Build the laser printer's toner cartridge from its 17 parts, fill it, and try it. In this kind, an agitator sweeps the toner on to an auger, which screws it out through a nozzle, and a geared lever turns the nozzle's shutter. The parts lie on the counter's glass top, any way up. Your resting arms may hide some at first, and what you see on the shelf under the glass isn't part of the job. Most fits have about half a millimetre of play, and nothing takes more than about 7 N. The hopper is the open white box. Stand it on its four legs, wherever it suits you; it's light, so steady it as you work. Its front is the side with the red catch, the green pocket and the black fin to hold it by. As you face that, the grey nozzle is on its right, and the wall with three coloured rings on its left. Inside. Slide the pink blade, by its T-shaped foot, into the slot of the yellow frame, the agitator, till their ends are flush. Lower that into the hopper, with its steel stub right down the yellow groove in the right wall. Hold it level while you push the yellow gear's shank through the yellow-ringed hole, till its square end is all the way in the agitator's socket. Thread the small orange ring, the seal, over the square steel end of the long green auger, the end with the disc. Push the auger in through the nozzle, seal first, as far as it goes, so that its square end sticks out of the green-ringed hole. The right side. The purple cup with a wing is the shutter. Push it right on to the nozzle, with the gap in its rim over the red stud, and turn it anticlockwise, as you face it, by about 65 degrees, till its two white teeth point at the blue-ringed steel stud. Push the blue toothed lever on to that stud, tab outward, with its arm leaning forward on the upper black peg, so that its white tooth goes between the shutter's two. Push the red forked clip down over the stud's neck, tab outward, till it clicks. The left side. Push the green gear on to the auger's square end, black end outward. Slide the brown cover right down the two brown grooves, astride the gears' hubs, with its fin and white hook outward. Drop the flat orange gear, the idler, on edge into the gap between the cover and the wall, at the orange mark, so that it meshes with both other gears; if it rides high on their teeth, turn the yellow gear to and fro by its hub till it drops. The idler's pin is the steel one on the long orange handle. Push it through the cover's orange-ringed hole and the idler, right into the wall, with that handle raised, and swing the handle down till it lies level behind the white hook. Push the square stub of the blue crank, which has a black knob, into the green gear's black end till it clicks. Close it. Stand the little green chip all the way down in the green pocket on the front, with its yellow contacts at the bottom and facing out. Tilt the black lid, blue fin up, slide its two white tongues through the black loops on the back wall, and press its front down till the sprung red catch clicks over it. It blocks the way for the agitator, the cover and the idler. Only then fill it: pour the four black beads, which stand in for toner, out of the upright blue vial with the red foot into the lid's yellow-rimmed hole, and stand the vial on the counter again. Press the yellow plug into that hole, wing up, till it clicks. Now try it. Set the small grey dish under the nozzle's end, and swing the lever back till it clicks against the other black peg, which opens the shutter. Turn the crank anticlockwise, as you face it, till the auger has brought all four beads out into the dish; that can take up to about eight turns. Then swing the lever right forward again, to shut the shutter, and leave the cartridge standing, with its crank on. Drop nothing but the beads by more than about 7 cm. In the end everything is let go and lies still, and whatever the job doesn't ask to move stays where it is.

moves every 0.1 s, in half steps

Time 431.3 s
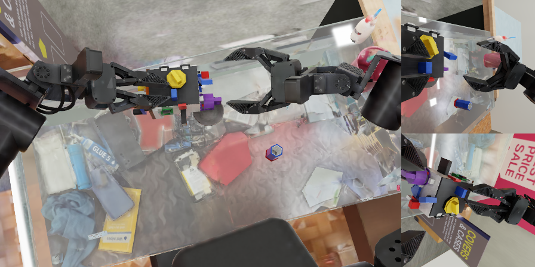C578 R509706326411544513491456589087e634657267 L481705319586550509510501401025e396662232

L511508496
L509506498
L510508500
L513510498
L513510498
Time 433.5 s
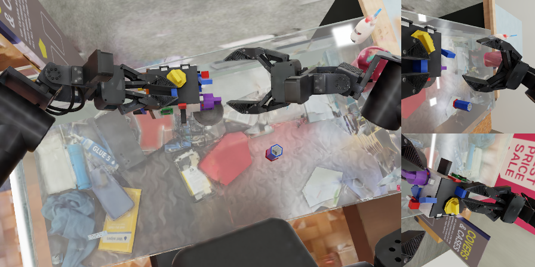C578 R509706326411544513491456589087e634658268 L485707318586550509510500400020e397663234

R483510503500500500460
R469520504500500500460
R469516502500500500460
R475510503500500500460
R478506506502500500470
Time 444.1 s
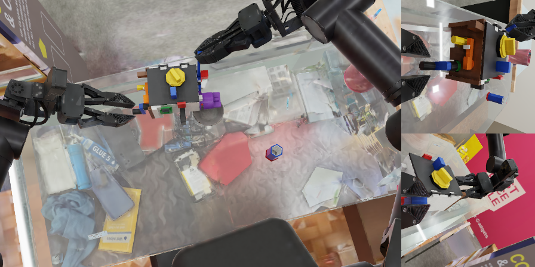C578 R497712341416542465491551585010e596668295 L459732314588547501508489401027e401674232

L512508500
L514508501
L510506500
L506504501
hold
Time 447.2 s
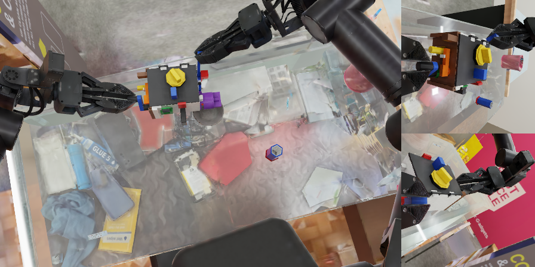C578 R497712341416542465491551585010e596668295 L460722319587549504511488401013e399669233

L501530529e527528528
L502538513e524530515
L504540503
L505538487
L504534476
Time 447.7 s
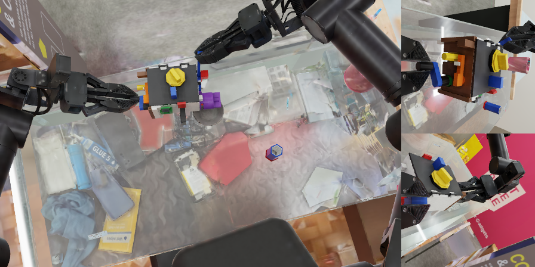C578 R497712341416542465491551585010e596668295 L460731320587549504510489401013e403674235

L505526464
L506518456
L505502454
L504488456
L503474464
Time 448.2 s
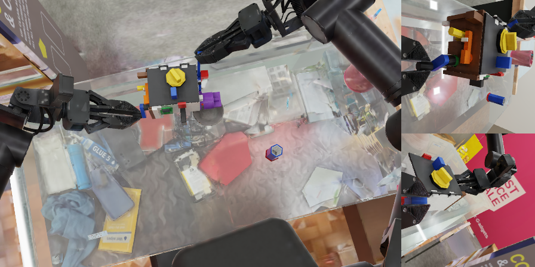C578 R497712341416542465491551585010e596668295 L461732311587549504511488401013e399674227

L501466472
L501458486
L500452498
L497454514
L497458526e504498513
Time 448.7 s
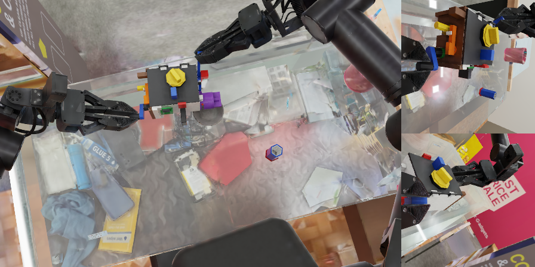C578 R497712341416542465491551585010e596668295 L461723309587549503510488401013e396670225

L497470538e512508525
L498480542
L498498542
L498508542
L500522535
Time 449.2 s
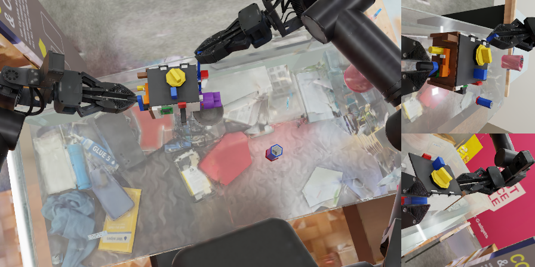C578 R497712341416542465491551585010e596668295 L460722319587549504511488401013e400672232

L501530529
L502538513
L502540502
L505538487
L505536474
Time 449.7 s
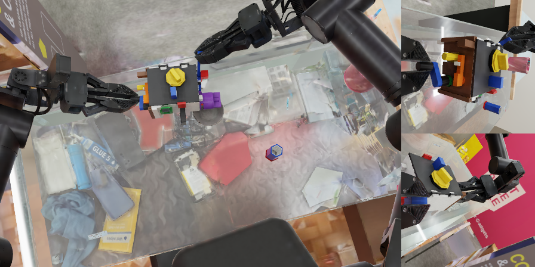C578 R497712341416542465491551585010e596668295 L460731320587548504510489401013e404676235

L505526464
L506518456
L505500454
L504488456
L503474464e479492459
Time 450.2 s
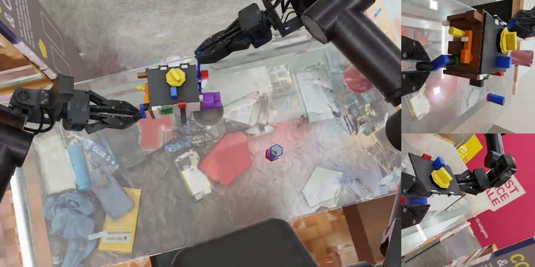C578 R497712341416542465491551585010e596668295 L461732311587549504511488401013e399675227

L501464472e480490464
L501458486
L500454498
L499456514
L497456526
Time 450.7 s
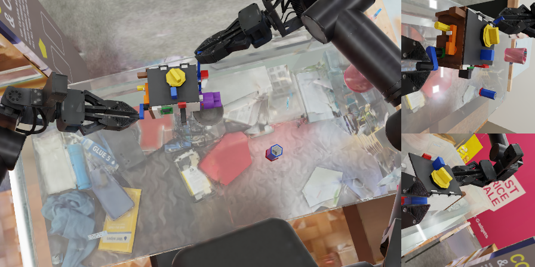C578 R497712341416542465491551585010e596668295 L461723309587549503511488401013e396672223

L499472526
L499482524
L501492516
L501494516
L501494515
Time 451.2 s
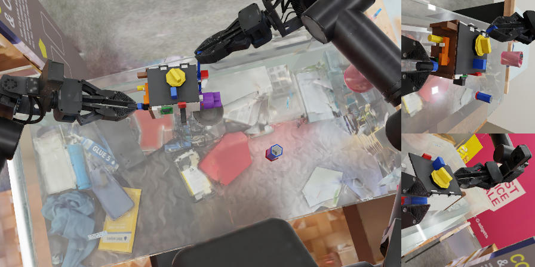C578 R497712341416542465491551585010e596668295 L461720314587549504511488401013e398672227

L501494515
L502496511
L503496505
L502496500
L502496500
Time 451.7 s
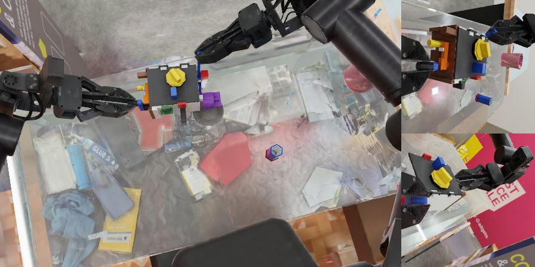C578 R497712341416542465491551585010e596668295 L460720315587549504511488401013e399672229

L502496500
L502496500
L502496500
L502496500
L502496500
L502496500
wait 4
L499506516
L498512532
L498526534
L499536528
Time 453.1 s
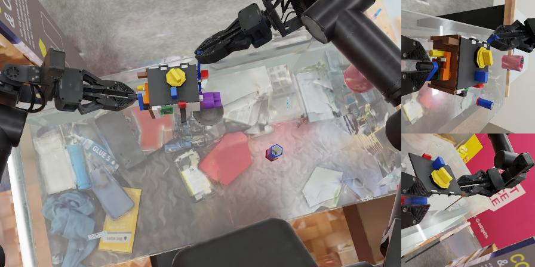C578 R497712341416542465491551585010e596668295 L460723320587548503510489401013e402674233

L499542514
L502546502
L503546486
L503546474
L503536462
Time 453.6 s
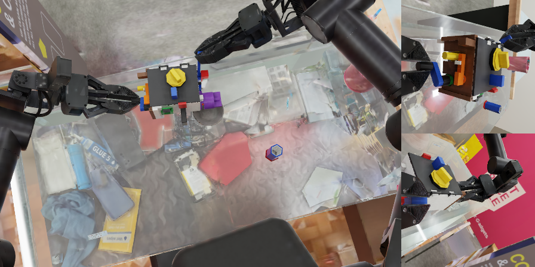C578 R497712341416542465491551585010e596668295 L461731319588548504510489401013e404677233

L503526452
L501508449
L501494453
L498478465
L499468473e480490466
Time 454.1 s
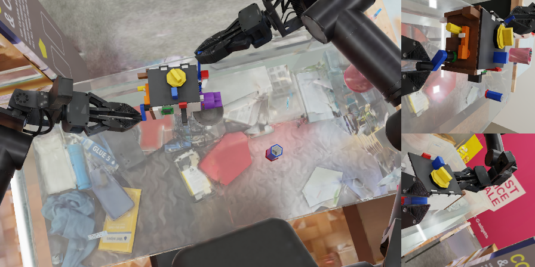C578 R497713341416542465491551585010e596668295 L462730309587549503510488401013e399676225

L498462489e486492477
L498460500
L497462514
L495462526
L495474538
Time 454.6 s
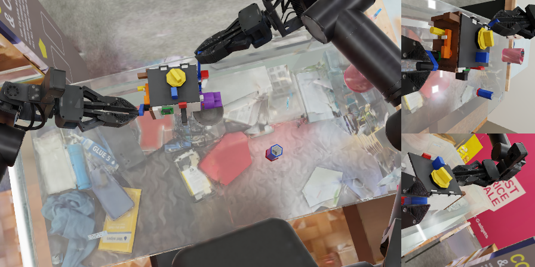C578 R497713341416542465491551585010e596668295 L461721311587548503510488401013e398674225

L494486544
L496502544
L496514544
L497528536
L497536528
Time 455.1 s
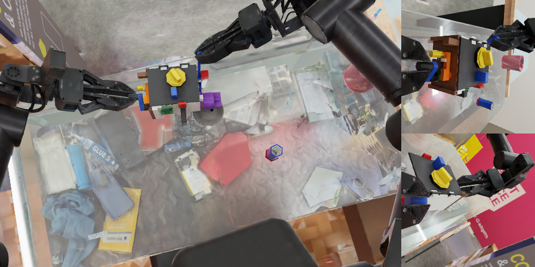C578 R497713341416542465491551585010e596668295 L460723320587548503510489401013e403676233

L499542514
L500546502
L501546486
L503546474
L503536462
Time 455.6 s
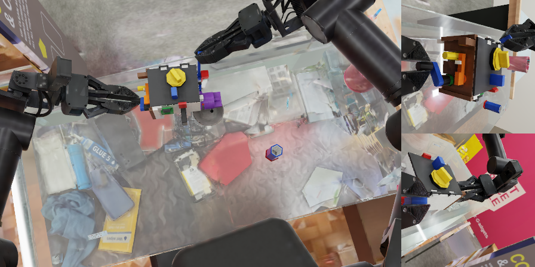C578 R497713341416542465491551585010e596668295 L461731319588548504510490401013e404679233

L503526454
L501508451e481506452
L501494451e479500451
L501478464
L499470473
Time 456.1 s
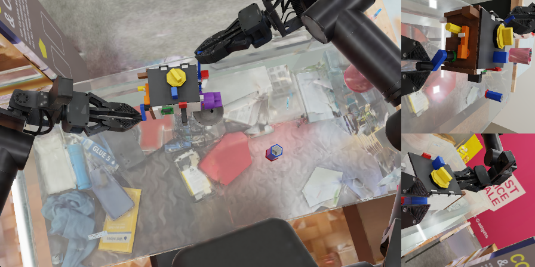C578 R497713341416542465491551585010e596668295 L462730309587548503510488401013e400678224

L498462489
L496458499
L495460515
L495464528
L495480538
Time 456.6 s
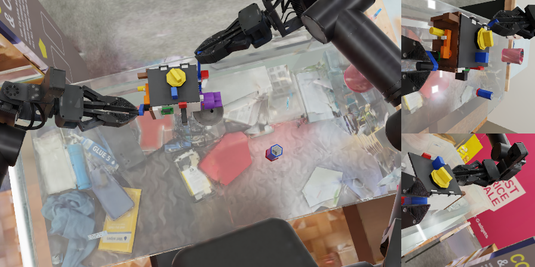C578 R497713341416542465491551585010e596668295 L461721311587548503510488401013e398675224

L494488544
L496504544
L496514542
L496528534
L497536528
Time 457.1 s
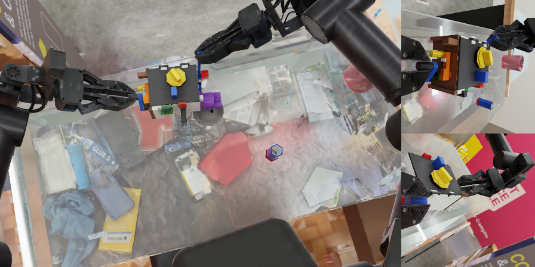C578 R497713341416542465491551585010e596668295 L460723320587548503510489401013e403677233

L499544514
L500546502
L500532498
L500530488e506520489
L501528482e501520482
